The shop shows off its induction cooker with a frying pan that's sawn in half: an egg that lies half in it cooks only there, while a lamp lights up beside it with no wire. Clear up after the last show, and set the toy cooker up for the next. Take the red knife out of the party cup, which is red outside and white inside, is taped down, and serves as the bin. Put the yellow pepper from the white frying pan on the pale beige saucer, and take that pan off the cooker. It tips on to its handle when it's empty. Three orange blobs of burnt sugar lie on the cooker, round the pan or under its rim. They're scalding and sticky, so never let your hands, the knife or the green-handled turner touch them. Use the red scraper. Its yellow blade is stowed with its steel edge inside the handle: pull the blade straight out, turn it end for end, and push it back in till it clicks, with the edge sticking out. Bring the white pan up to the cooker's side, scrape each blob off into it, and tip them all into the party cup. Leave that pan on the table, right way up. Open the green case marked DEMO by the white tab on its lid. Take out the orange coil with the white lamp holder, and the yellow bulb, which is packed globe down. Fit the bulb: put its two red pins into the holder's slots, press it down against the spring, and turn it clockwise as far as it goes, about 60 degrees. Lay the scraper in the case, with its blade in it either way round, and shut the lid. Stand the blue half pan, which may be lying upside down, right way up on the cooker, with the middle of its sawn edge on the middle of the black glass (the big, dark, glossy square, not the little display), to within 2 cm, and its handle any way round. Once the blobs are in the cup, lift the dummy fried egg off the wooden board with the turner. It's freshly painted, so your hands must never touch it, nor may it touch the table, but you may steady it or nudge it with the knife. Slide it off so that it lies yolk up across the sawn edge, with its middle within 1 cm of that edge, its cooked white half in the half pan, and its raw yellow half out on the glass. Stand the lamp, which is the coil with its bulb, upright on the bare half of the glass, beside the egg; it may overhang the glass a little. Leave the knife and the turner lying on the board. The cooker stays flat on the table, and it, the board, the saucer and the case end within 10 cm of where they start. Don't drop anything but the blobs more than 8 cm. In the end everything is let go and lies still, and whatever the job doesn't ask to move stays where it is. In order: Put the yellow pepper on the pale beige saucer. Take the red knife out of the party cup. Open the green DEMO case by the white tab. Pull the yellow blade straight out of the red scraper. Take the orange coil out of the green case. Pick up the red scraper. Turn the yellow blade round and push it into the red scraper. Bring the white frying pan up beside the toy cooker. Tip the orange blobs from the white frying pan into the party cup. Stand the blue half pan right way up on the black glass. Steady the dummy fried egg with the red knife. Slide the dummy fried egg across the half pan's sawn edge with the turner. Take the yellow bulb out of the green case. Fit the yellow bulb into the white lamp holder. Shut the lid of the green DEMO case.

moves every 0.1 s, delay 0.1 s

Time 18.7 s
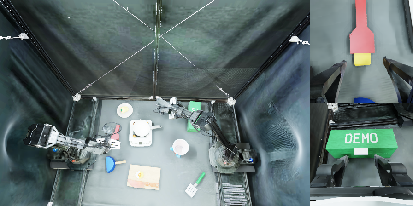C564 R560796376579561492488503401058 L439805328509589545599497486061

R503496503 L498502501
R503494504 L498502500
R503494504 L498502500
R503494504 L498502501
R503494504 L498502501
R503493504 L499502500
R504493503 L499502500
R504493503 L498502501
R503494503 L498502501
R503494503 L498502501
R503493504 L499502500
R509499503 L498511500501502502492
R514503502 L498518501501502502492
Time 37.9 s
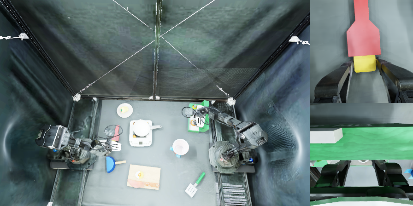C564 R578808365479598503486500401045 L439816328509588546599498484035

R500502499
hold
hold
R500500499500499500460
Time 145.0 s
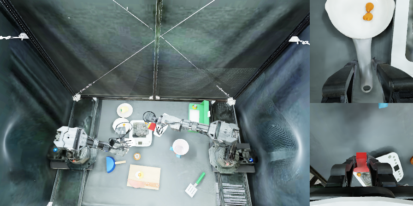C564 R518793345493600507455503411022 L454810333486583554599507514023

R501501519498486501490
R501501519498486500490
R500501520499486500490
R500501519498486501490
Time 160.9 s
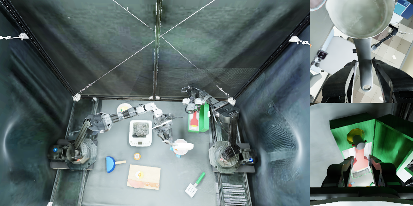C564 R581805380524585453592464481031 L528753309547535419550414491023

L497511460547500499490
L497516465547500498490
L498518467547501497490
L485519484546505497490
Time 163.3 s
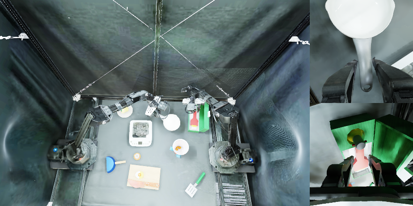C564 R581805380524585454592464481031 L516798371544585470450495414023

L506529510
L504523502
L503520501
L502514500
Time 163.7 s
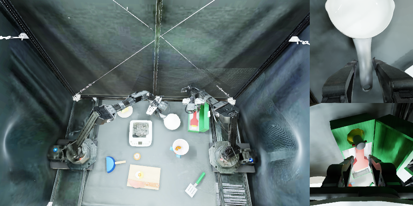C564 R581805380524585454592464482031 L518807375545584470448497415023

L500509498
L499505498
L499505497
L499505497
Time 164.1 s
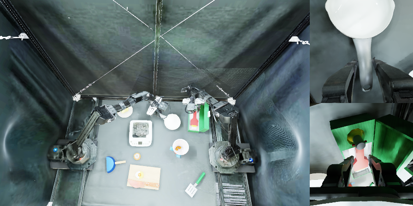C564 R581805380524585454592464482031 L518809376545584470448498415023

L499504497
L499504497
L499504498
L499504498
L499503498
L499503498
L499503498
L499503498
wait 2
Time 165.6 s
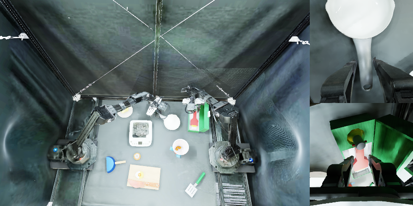C564 R581805380524585454592464482031 L518810376545584470448497415033

hold
L501490499
L501482499
L502470500
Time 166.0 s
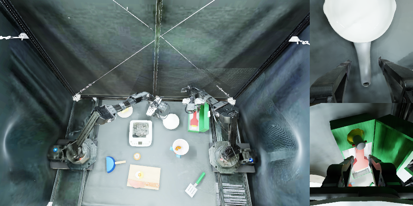C564 R581805380524585454592464482031 L517810375544585470448496415044

L503458501
L502454481500497502500
L500457459498494507500
L495470438497493512500
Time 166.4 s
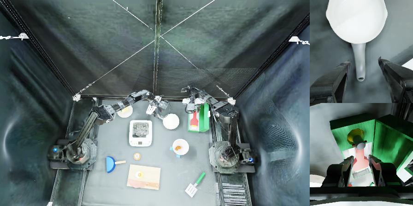C564 R581805380524585453592464482031 L516802372541586469451492413044

L492482427496493515500
L484490428498492516500
L478492432499492515500
L472492436500491515500
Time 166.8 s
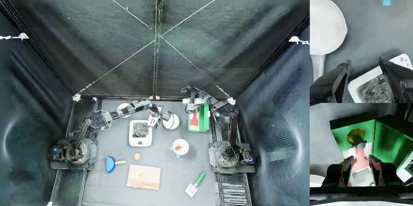C564 R581805380524585453592464482031 L513797348528591468464480409044

L468493439501490515500
L463495441503490514500
L460497442504491514500
L455498446506490513500
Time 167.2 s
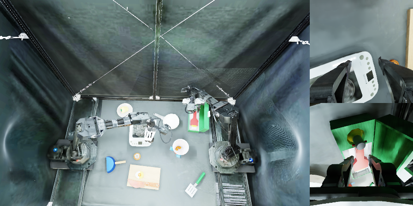C564 R581805380524585453592464482031 L501796326513595472480475405044

L451499450507490513500
L447500456508490512500
L444502459509490511500
L440504465511490510500
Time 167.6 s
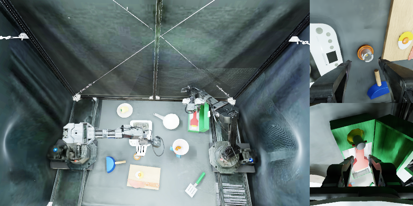C564 R581805380524585453592464482031 L484795308501598480498480402044

L437506469512490509500
L442513477511491507500
L449519484510492506500
L467525494507495504500
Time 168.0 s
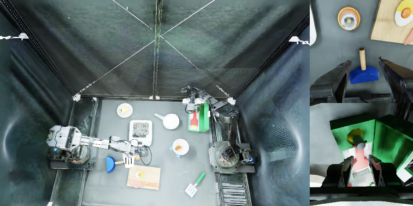C564 R581805380524585453592464482031 L464798297493599492512493401044

L481528498505498502500
L493519501503499501500
L496512502
L497507502
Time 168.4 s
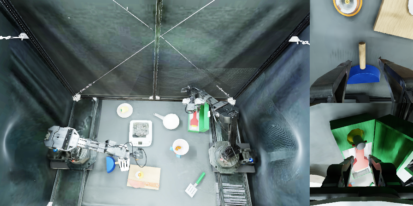C564 R581805380524585453592464482031 L458804295492600496516497401044

L497506502
L497506502
L497506502
L497506502
L497506502
L497505502
L498504501
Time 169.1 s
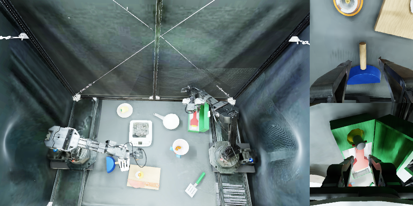C564 R581805380524585453592464482031 L457804295492600496516497401044

L498504501
L498504501
L498503501
L498503501
L498503501
L498503501
L498503501
L498503501
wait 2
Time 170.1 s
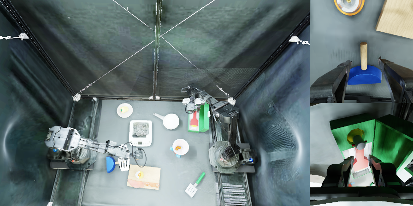C564 R581805380524585453592464482031 L457805296491600497516498401044

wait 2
L500509499
L500516499
L500516499
L500515500
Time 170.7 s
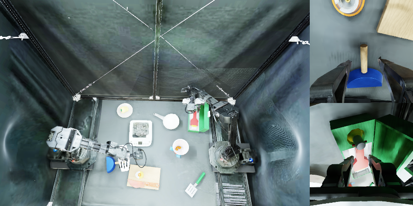C564 R581805380524585453592464482031 L457809295491600497516499401044

L500513500499500501500
L500511500
L500509500
L500509501
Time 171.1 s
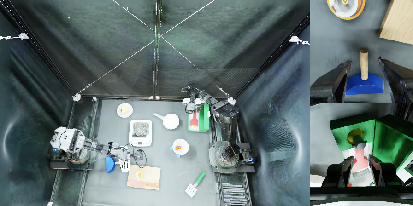C564 R581805380524585453592464482031 L457813295490599497516498401044

L500509501
L500506501
L500504501
L500504501
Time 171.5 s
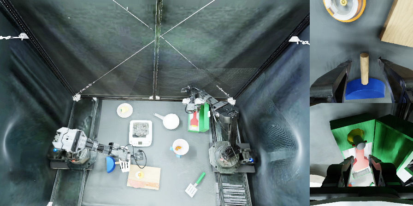C564 R581805380524585453592464482031 L457815295490599497516498401044

L500504501
L500502501
hold
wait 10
L499500501500500500460
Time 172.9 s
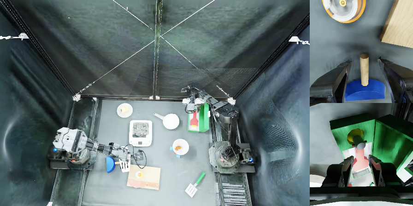C564 R581805380524585453592464482031 L457816295490599497516498401044

L499498501500500500460
L500498501500500500470
L500498502500500500488
L500498501500500500488
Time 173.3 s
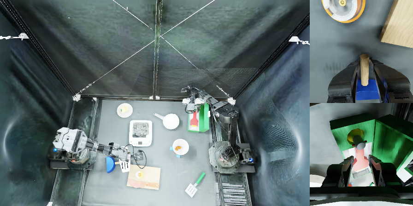C564 R581805380524585453592464482031 L457816295490599496516498401014

L501498501500500499488
L501498501
L501498502
L501498501
L500498501
L501498501
L500498502
L500498501
L501498501
L501498501
L501498501
L501498501
L501498501
L501498501
L501498501
L501498501
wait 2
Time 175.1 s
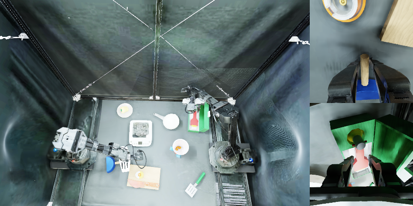C564 R581805380524585453592464482031 L457816295490599497516498401014

hold
R499489501500500501513 L500491500
R499478502500500501513 L500484500
R496470498501500501507 L500468500
R494465494 L503456500
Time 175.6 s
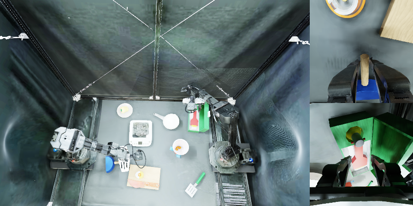C564 R581801379524584452591464482043 L455811295489599497515498401014

R486462477502502501500 L513449500499494495490
R477460462503503501500 L522449501498488491490
R469465459507515500500 L537453504497479484490
R465471464511526499500 L548457505496472479490
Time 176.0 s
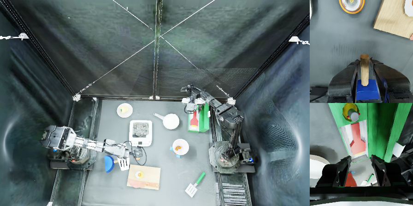C564 R576790372522586454590464476043 L459797296496600495524496403014

R465478474512536499500 L556458508493467474490
R465482480512541500500 L559456509491466472490
R465483483509544501500 L559456513488466471490
R464482483507545502500 L558457515486467471490
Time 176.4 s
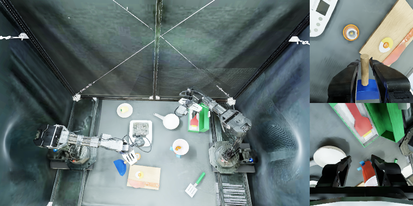C564 R564783363505592461568468434043 L476784298526596492557477421014

R464480483504545503500 L556460517483467470490
R465479482502545504500 L554462517482468470490
R466477482498545505500 L551467518481469470490
R466476481496545506500 L547474519481470471490
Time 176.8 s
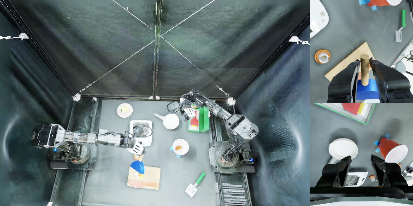C564 R552776358483594469520473406043 L494771304561579492569442457014

R467474482493544507500 L537478524483473474490
R468473481490544508500 L527482528486477478490
R470472482487543509500 L520476537481477472490
R471471482485542509500 L517467543475475464490
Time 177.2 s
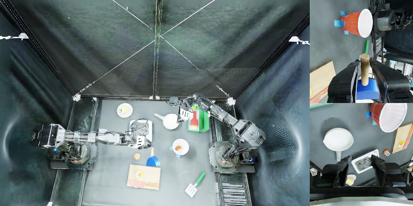C564 R542768352461589477469463412043 L506763312584555502555416495014

R472469483483541509500 L513467546474476461490
R474468483481540510500 L510473543478479463490
R476467484478539510500 L504481538479482465490
R478466485476538511500 L499486537477483465490
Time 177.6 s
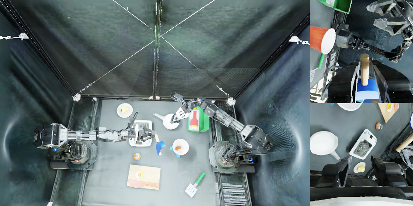C564 R533757346442580483436442449043 L510752327597516518509407535014

R481467485474536511500 L489486534478489464490
R482466486473535511500 L481484529480494464490
R485466487471533511500 L491485521487498473490
R487465488470532512500 L505487516493499482490
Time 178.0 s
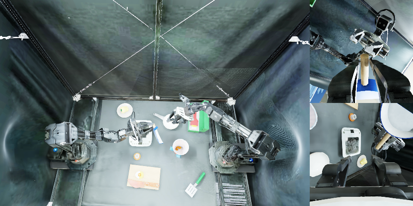C564 R527745340426567489433426504043 L506746338594482530467425558014

R488469489469529512500 L509494509497500492490
R487472490468527512500 L508494504500500496490
R482485493476519509500 L505496502
R477497496485512506500 L504496502
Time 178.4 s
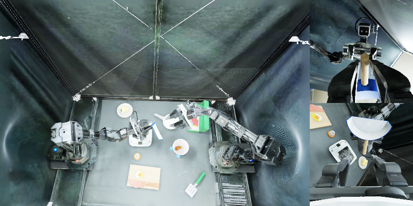C564 R522734336414551495456431557043 L507745341591475532460432561014

R482502499493506503500 L504495501
R490505501497503501500 L504495501
R496505503 L504495501
R497505503 L503496501
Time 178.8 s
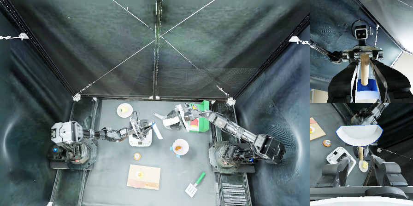C564 R519733335412548496461433563043 L507745341591475532460432561014

R497504502 L503496501
R498505502 L503496501
R498505502 L503496501
R498505502 L503496501
R498505502 L503497501
R498505502 L503498501
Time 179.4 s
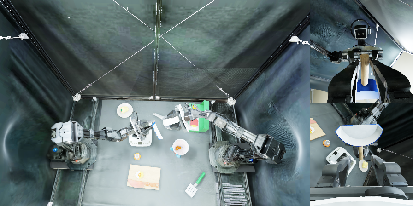C564 R519733335412548497461433563043 L507745341591474532459432561014

R498504502 L503498501
R498504502 L502498501
R498504502 L501498501
R498504502 L501498501
R497504502 L501498501
R498504502 L501498501
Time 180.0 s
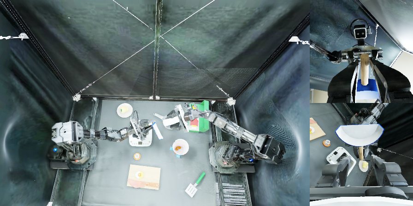C564 R518734335412548497461433564043 L507744341591474532459432561014

R499503501 L501498501
R499502501 L501498501
R499501501
R499502501
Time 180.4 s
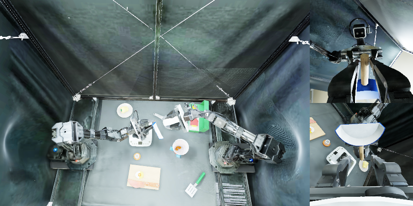C564 R518734335412548497461434564043 L507744341591473532459432561014

R499502501
R499502501
R499502501
R499502501
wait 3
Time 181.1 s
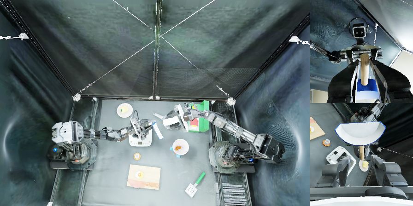C564 R518734335412548497461434564043 L507744341591473532459432560014

hold
R493503500
R486506499
R487504499
R487501499
R487499501502500501500
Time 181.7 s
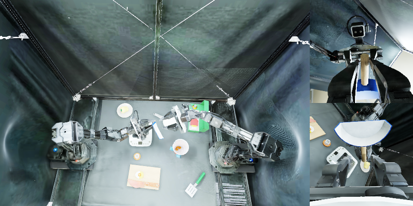C564 R515738335413549496460435564043 L507744341591473532459432560014

R489498501
R490498500
R491498501
R491498500
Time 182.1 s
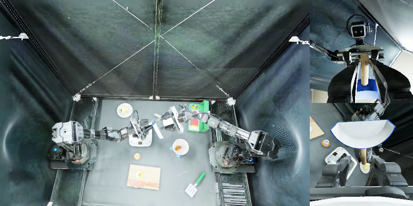C564 R511740335413549497460434564043 L507744341591473532459432560014

R491497501
R491497500
R491497501
R493495500
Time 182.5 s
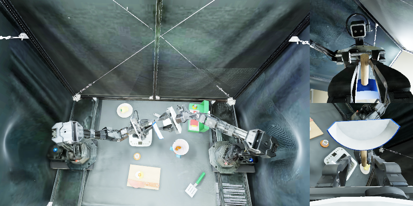C564 R509741335413550497460434564043 L507744341591473532459432560014

R496494501
R498493501
R498492501
R499492501
R499493501
R499493501
R499493501
R499493501
R499493501
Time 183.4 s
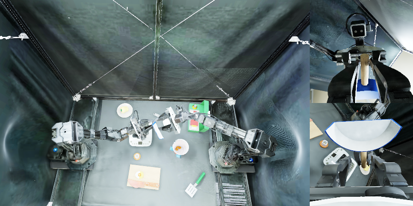C564 R508741335413549497460434564043 L507744341591473532459432560014

R499494501
R499495500
R500497500
hold
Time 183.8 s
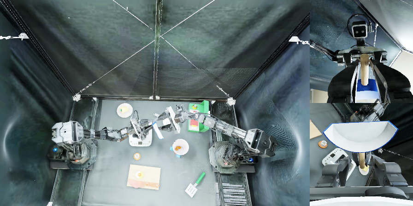C564 R507740335413549497461433563043 L507744341591473532459432560014

R500498500
R500498500
R500498500
R500498500
R500498500
R500498500
hold
R501499500500500501460
R501499500500500501460
R501500500500500500470
R501500500500500500487
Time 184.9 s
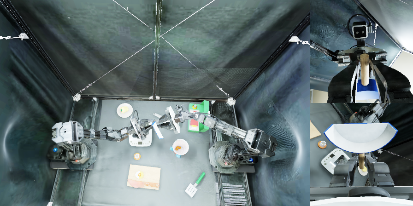C564 R507740335412548497461433563014 L507744341591473532458432560014

R501501500499500500487
R501501500499500500487
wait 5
R500500500 L500501500500500500534
R499500501 L500501500499500500534
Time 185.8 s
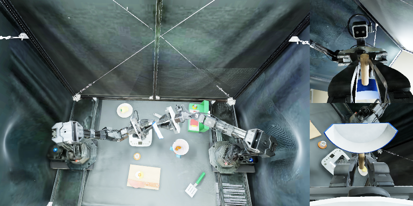C564 R507740335412548497461433563014 L507744341591473532459432560017

L500501500500500500527
R499501501 L500501501500500500507
R499502502 L489504497
R499502502 L478507493
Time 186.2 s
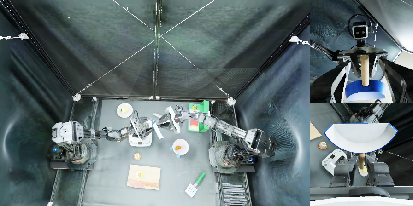C564 R507740335412548496461433563014 L507744341591473532459432560046

L470510489
L468509487500500500500
L498516483504502509500
L527522481508504517500
